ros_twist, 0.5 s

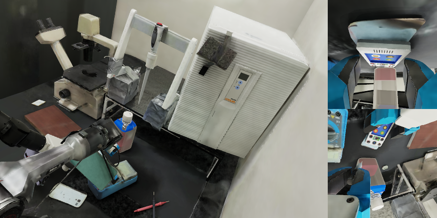R 337 -217 159, 56 25 -79, 6 94 34, 10. L 348 -118 22, 64 -35 -68, 48 88 0, 74. Camera -220 -494 806, 81 19 -56, 39 -88 28

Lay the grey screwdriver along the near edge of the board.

right_twist: {linear: {x: -0.002, y: 0.001, z: -0.001}, angular: {x: 0.00, y: 0.01, z: 0.00}}
right_gripper: {position: 0.000}
left_twist: {linear: {x: -0.002, y: 0.002, z: 0.098}, angular: {x: -0.12, y: 0.12, z: 0.11}}
left_gripper: {position: 0.075}
